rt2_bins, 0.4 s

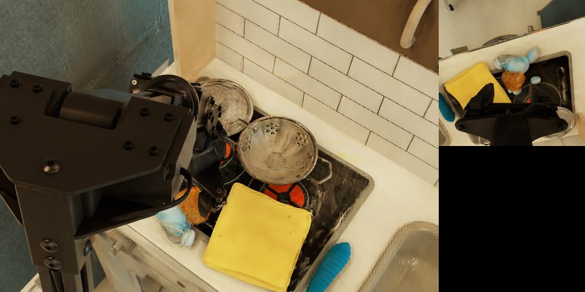R 244 104 65, -1 -1 -100, 26 97 -1, 56. Camera 7 -114 690, 41 31 -86, 61 -79 0

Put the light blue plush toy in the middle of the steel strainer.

0 127 127 125 127 129 128 0
